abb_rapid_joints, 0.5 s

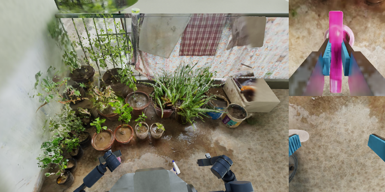R joints 107 -75 66 134 19 -127 -143, 278 -427 312, 28 3 -96, 1 -100 -3, 92. L joints -99 -90 144 -103 9 103 -68, 415 271 194, 29 8 -95, 29 -96 0, 12. Camera -45 22 1458, 66 -4 -75, -8 -100 -2
T_ROB_R: MoveAbsJ [107.4,-75.2,66.0,134.3,19.4,-127.3,-143.4], vmax, fine, tool0;
T_ROB_R: g_MoveTo 91.6;
T_ROB_L: MoveAbsJ [-99.2,-90.0,143.5,-103.5,9.1,102.6,-67.9], vmax, fine, tool0;
T_ROB_L: g_MoveTo 12.1;

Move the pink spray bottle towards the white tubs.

T_ROB_R: MoveAbsJ [107.1,-75.0,66.4,134.3,19.5,-127.0,-143.6], vmax, fine, tool0;
T_ROB_R: g_MoveTo 91.0;
T_ROB_L: MoveAbsJ [-100.2,-90.8,144.0,-102.0,7.3,101.7,-64.1], vmax, fine, tool0;
T_ROB_L: g_MoveTo 0.0;
